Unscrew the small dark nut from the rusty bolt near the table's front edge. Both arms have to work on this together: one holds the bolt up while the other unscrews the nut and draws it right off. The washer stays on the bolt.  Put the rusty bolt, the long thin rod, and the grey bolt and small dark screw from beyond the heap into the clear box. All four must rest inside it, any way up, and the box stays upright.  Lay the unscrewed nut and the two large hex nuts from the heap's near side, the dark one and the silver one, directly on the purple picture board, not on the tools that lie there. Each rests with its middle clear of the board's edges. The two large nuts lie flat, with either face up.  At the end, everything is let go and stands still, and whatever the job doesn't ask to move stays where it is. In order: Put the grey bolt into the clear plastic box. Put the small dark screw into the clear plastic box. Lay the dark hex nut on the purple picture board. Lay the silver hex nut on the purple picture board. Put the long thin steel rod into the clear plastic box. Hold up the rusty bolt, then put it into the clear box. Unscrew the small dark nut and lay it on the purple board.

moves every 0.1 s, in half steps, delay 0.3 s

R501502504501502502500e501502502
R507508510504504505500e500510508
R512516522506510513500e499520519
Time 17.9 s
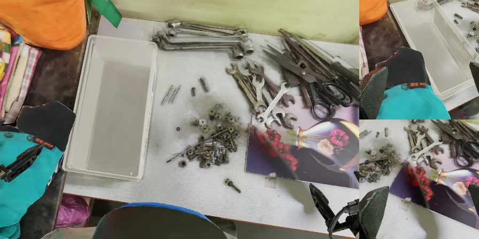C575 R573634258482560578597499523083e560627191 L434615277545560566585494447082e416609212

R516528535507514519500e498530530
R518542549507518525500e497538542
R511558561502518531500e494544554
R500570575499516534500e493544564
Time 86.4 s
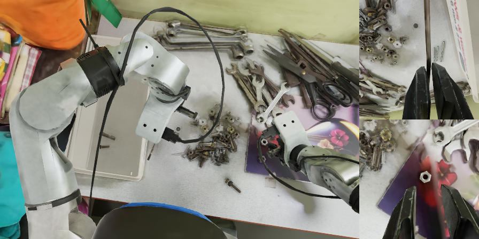C575 R558668281482590539591500541024e576593232 L496641295500600506411498545004e457586278

L451504511500482500497
L450506514501482502497
L440506515501478502497
L422506520500470500497
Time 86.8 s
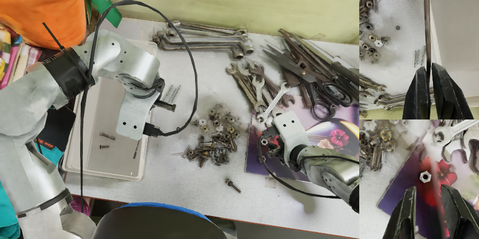C575 R558668281482590539591500541024e576593232 L485640297500600506405498532004e448586276

L426526517498476501497
L431544515499480502497
L450542514501486502497
L470552510502492501497
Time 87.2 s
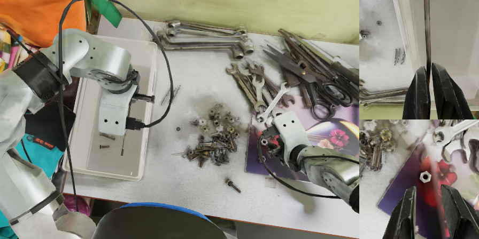C575 R558668281482590539591500541024e576593232 L474641300500600506402499518004e441587273

L482566509
L488564508
L494564508
L500566508
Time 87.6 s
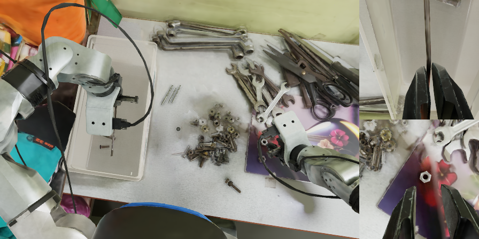C575 R558668281482590539591500541024e576593232 L466650301499600504401498510004e437591272

L498564509
L498540509
L499532511
L500532508
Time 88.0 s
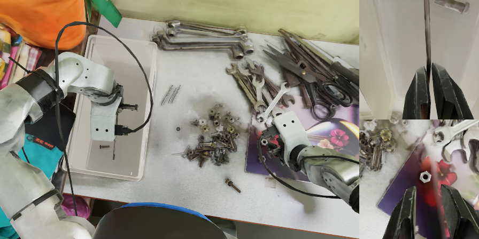C575 R558668281482590539591500541024e576593232 L465662301498600504401498510004e437596273

L502534506
L500528506
L500522506
L499520504
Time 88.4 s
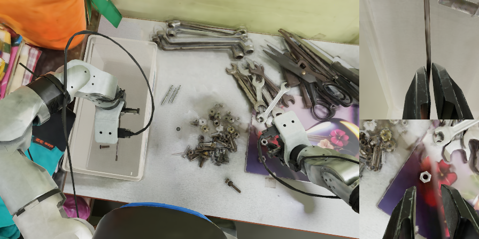C575 R558668281482590539591500541024e576593232 L465668301499600505401498510004e438600274

L499518504
L499518504
L499518504
L499518504
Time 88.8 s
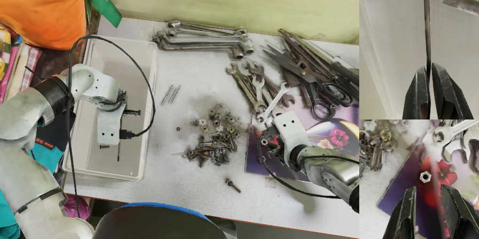C575 R558668281482590539591500541024e576593232 L465672301499600505401498510004e438602275

L497512503500500500521
L497508503500500500521
L497504503501500502514
L496504501
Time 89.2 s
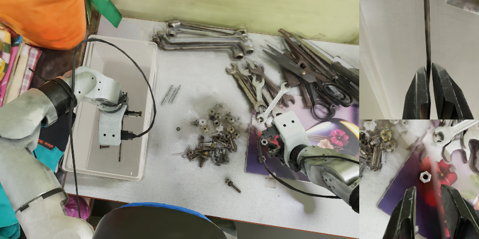C575 R558668281482590539591500541024e576593232 L465674301499600505401499510007e439603275

L498506499
L498504501
L498504501
hold
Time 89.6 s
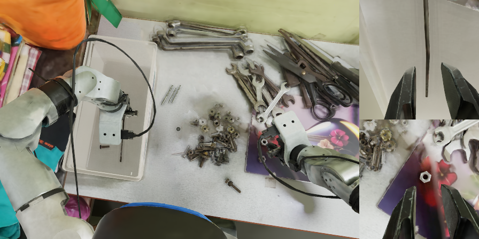C575 R558668281482590539591500541024e576593232 L465674302500600505401499510023e439603275

hold
hold
hold
L498454501
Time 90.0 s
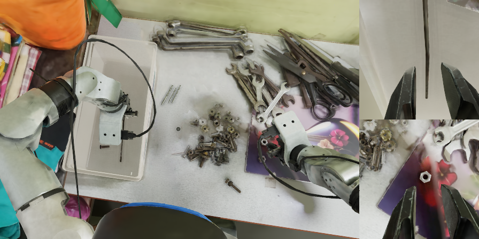C575 R558668281482590539591500541024e576593232 L465675302499600505401498510023e439603275

L498408501
L510378493
L519378486495502495500
L534386480494498493500
L544396473492496494500
L554432464486484494500
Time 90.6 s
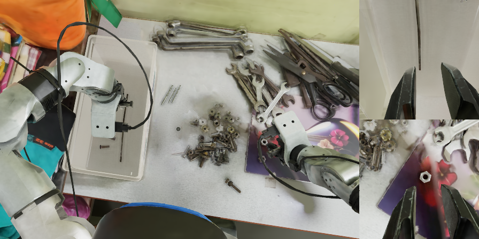C575 R558668281482590539591500541024e576593232 L464659304497600508401496510023e438596274

L560464461479470491500
L564486455476462490500
L569490456476460488500
L571494455476460490500
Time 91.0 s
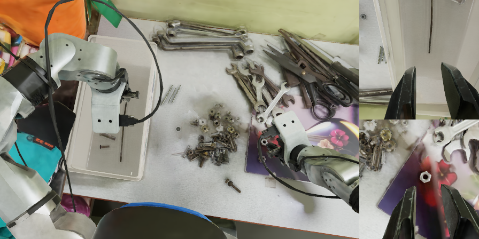C575 R558668281482590539591500541024e576593232 L472642300498600503400498502023e439587272

L573494455476460490500
L571496455478460489500
L569498456478458489500
L570504454481464491500
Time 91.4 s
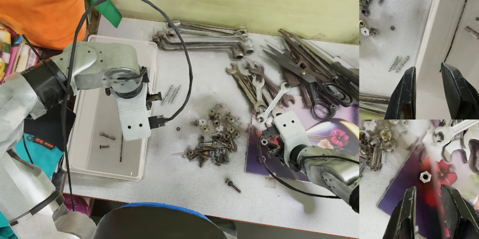C575 R558668281482590539591500541024e576593232 L482642293503600492402502481023e443585273

L572506453485470492500
L563506460490478493500
L562512460490480493500
L563518458492482492500
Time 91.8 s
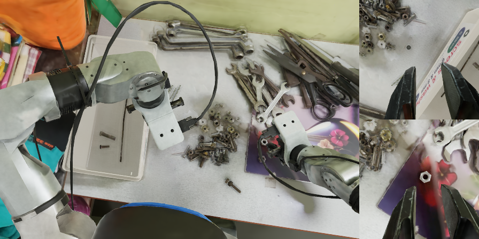C575 R558668281482590539591500541024e576593232 L494643286510598481409501460023e448584275

L568522454490482494500
L545512469493486496500
L545514469493486496500
L554518464494484493500
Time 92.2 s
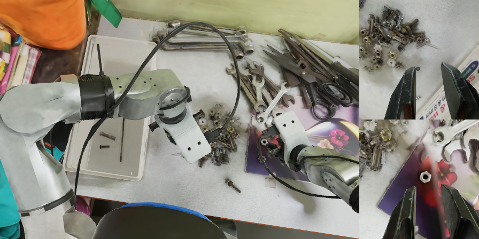C575 R558668281482590539591500541024e576593232 L504646279515596477414501450023e455584277

L566524453492482494500
L544512471495486495500
L544514473493486496500
L554522470492484494500
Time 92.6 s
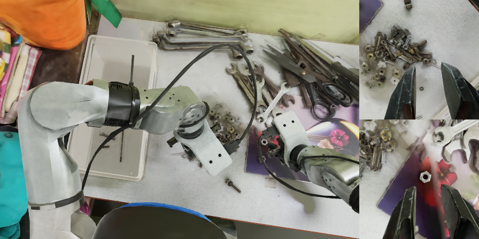C575 R558668281482590539591500541024e576593232 L513650272518595475418500443023e462586279

L562526460492482494500
L545514477494484493500
L526520491496486495500
L516528498496488495500
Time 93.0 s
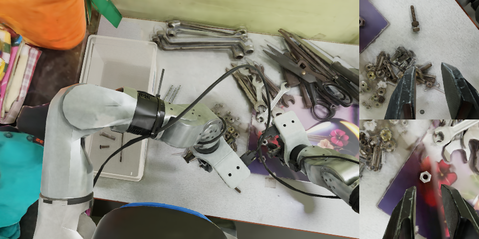C575 R558668281482590539591500541024e576593232 L521655266520594472422498437023e470590279

L511532495495492495500
L508526500497492497500
L510520499499494496500
L510514497499496496500
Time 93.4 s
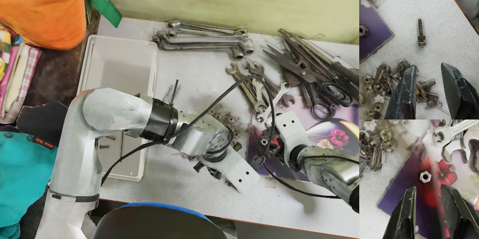C575 R558668281482590539591500541024e576593232 L525660263524593471427498431023e474595279

L508514500
L508512500497496497500
L508512498
L508510498
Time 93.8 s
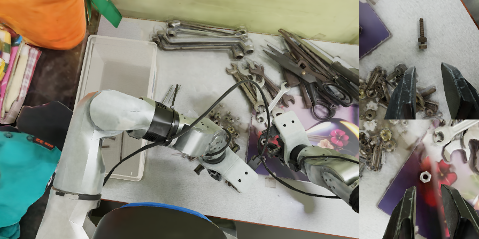C575 R558668281482590539591500541024e576593232 L526665263526592471430497429023e475599280

L508506498501498496500
L508502500
L506498500
L504498499
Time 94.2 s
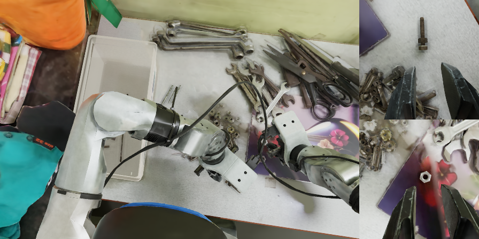C575 R558668281482590539591500541024e576593232 L526667262527592470431496427023e475601280

L504498499
L504498499
L504496499
L504496499
L503496497
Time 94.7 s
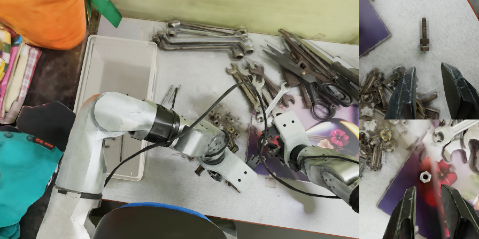C575 R558668281482590539591500541024e576593232 L526668262528591470432497427023e475601280

L502498499
hold
hold
hold
L508520492500496500500
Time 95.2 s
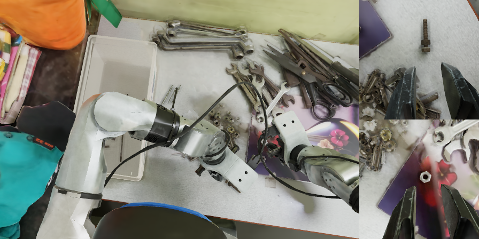C575 R558668281482590539591500541024e576593232 L527667262528591471432497427023e475602280

L517542481500492500500
L517548485500492500500
L508542498501494502500
L503534503
L504528501
L502520501
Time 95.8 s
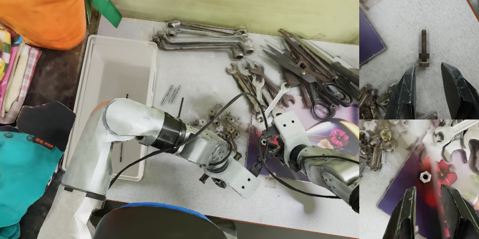C575 R558668281482590539591500541024e576593232 L529673259530591470434497425023e478607279

L501514502
L498510501
L498506499
L499504498502502501477
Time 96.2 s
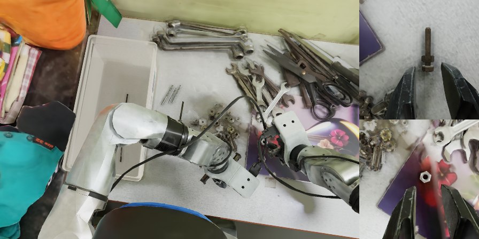C575 R558668281482590539591500541024e576593232 L530677259530591470435497424023e479610278

L499504498501502502477
L498504501501502502490
L497502503501500502491
L496502501502500501491
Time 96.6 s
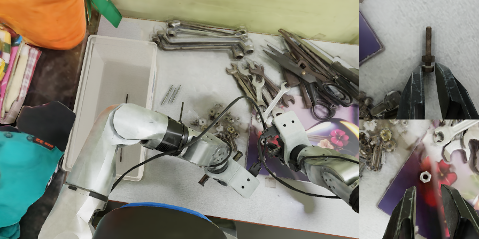C575 R558668281482590539591500541024e576593232 L530678259530591471434497425010e479610278

L495482504500500500491
L493460506498500499491
L488420508489500491491
L484390509481502483491
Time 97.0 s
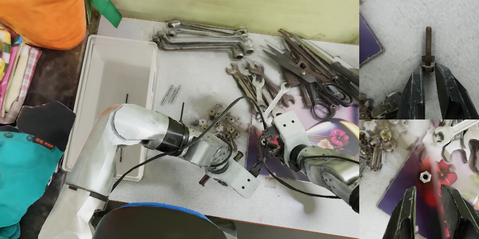C575 R558668281482590539591500541024e576593232 L530678259530591471434498425010e478609278

L466392526474504474491
L453406534468508467491
L458434535475508472491
L473456522483510478491
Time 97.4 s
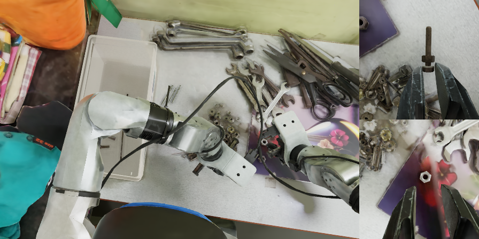C575 R558668281482590539591500541024e576593232 L526665265535588468436498423010e470602281

L485470514489508484491
L488476518492502486491
L490478515495502489491
L494480514495502491491
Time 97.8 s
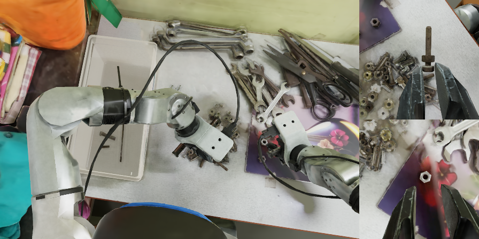C575 R558668281482590539591500541024e576593232 L518656271545577456434496425010e456600281

L495482512497502490491
L495484512495500491491
L495484512495500491491
L497482511496500493491
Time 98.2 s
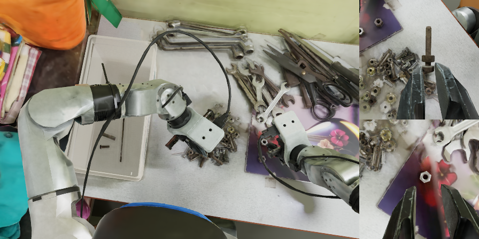C575 R558668281482590539591500541024e576593232 L516653274548574453433496426010e452601280

L498484509498500492491
L502486506498500494491
L503490503
L502490501
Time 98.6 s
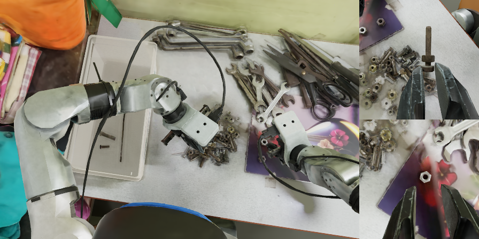C575 R558668281482590539591500541024e576593232 L514652276550572451433496426010e451602280

L504490501
L504490501
L504492499
L502496499
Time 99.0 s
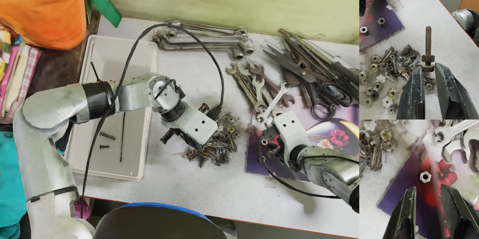C575 R558668281482590539591500541024e576593232 L514652276550571451433496426010e450602280

L502496499
hold
hold
hold
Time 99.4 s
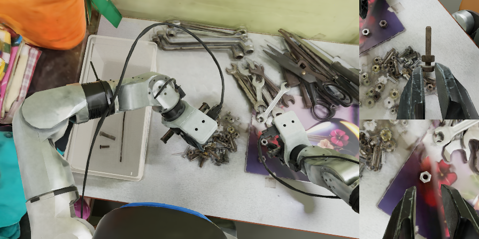C575 R558668281482590539591500541024e576593232 L514651276551571451433497426010e450602280

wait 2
R498500499502500501500e501500498
R486504496504498507500e502504493
R470506490507498517500e503508489
R456504483509494525500e504512484
R439494484515492533500e505514480
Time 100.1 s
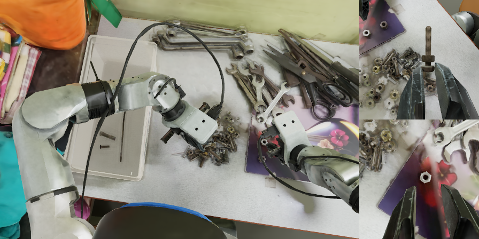C575 R557668281481590540591501541024e576593232 L514651276551570451433497426010e450602280

R428486481519492538500e506514476
R422474480522494544500e505514474
R420460481525494547500e505512472
R423446478528496548500e502508470
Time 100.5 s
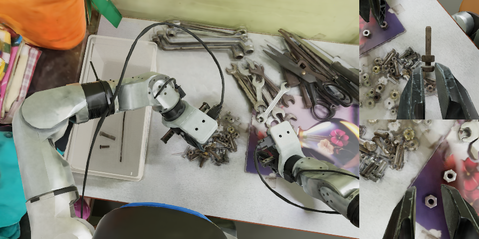C575 R550670276467584542590513542024e577596229 L514651276551570451433497426010e450602280

R428432479530496548500e502504470
R436424478530498548500e500502471
R445422480529500544500e499500473
R455422481525500539500e500498477
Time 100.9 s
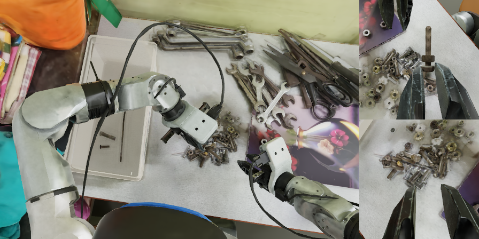C575 R537665271446567551583532546024e578598224 L514651276551570451433497426010e450602280

R467428484524500533500e499494482
R475442486518500526500e498496486
R483460490511500518500e500498492
R488478493505500509500e499496496
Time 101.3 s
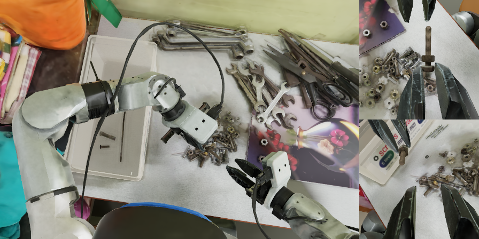C575 R529654267433543560574545550024e578598219 L514651276551570451433497426010e450602280

R492490494
R494498493
R496502493
R496502493
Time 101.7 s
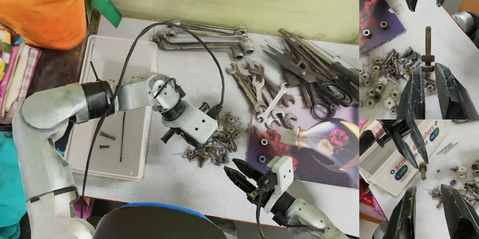C575 R526648267430532564570547553024e578598218 L514651276551570451433497426010e450602280

R495502491
R496500493
R498500494
hold
hold
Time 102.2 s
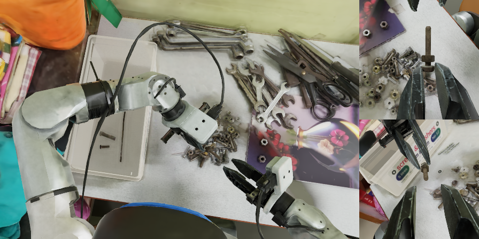C575 R526647267430532563570548553024e578598218 L514651276551570451433497426010e450602280

hold
hold
R492504508
R483506515502498499500
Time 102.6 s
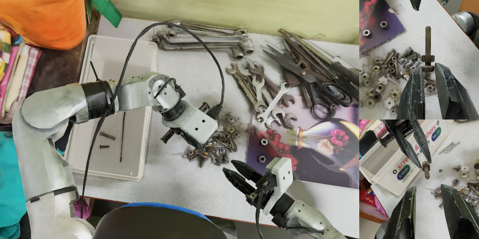C575 R526647266430532563570548553024e578598218 L514651276551570451433497426010e450602280

R479508520
R484508517
R488508516
R488508516
R484506517
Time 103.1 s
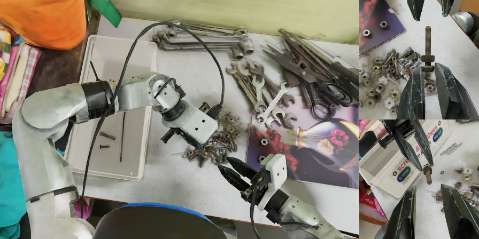C575 R523648268429532563569548554024e578600218 L514651276551570451433497426010e450602280

R486506516
R487506514
R493504510
R493502510
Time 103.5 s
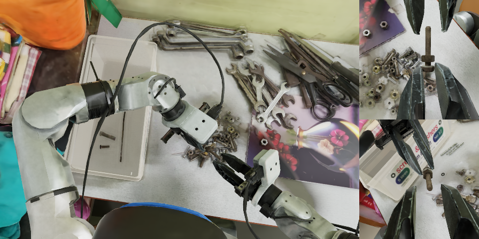C575 R521650270429532563569548554024e578604220 L514651276551570451433497426010e450602280

R491500513
R489500513
R491502513
R491502513
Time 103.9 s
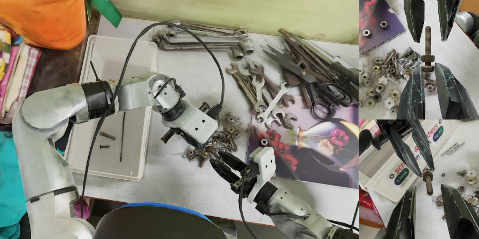C575 R519651272429532563569548553024e578606221 L514651276551570451433497426010e450602280

R491502513
R493500512
R493500512
R493500512
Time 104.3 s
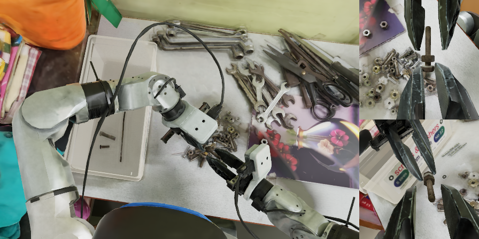C575 R518651273429532563569548554024e578607222 L514651276551570451433497426010e450602280

R493500510
R496500509
R498498507
R498496507502500499476
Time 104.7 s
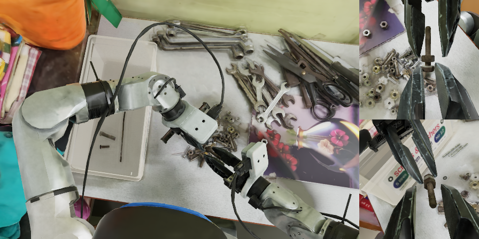C575 R516652274429533562569548554024e578609223 L514651276551570451433497426010e450602280

R498496507502500499476
R498494507502500499489
R497494505502500501490
R497494505501500502490
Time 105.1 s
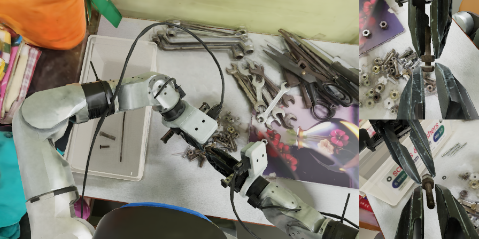C575 R516652274429533563570548553011e578609223 L514651276551570451433497426010e450602280

R499494502528488475490
R499496502556476449490
R498496501578466431490
R498496501583464427490
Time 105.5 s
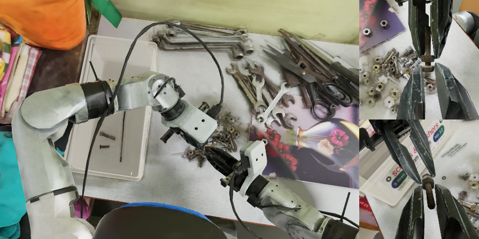C575 R516652275430534563570545555011e578609223 L514651277551571451433497426010e450602280

R498496501583462427490
R498494501583462425490
R498494501583464425490
R498496501583464427490
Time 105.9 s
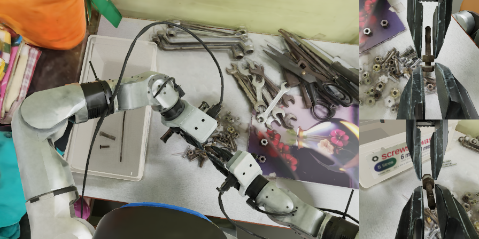C575 R517652275431534564565490575011e578609224 L514651277551571451433497426010e450602280

R498496501583464427490
R496494501583464427490
R496494501583464427490
R496494499583464427490
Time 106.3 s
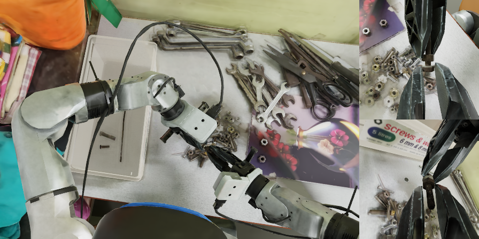C575 R517651276432534565530432566011e578608224 L514651277551571451433497426010e450602280

R499494496555476451490
R500494494527488478490
R504494491507496496490
R504494491
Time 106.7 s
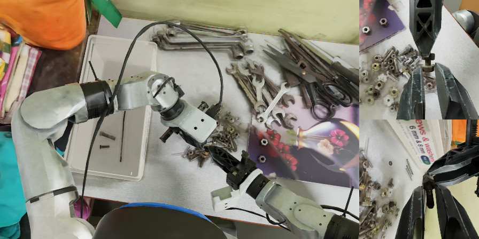C575 R516650276433532567483406528011e578607224 L514651277551571451433497425010e450602280

R502496491
R498498494 L496504501
R498498494 L497504503
R499498496 L497504503
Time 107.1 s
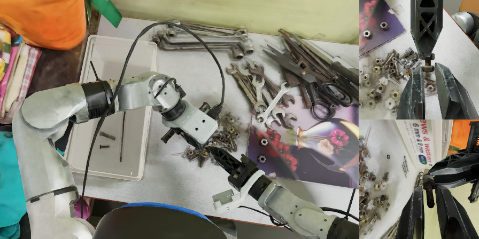C575 R517650275433532567476405521011e578606224 L514651276551570451432498426010e450602280

R499498496 L497504503
R499498496 L497504503
L497502503
L497502503
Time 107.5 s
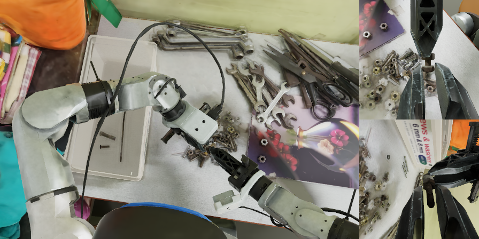C575 R517650275433532567476405520011e578606223 L515650276551570450432498427010e450602280

L499502502
L499502502
L499502502
hold
hold
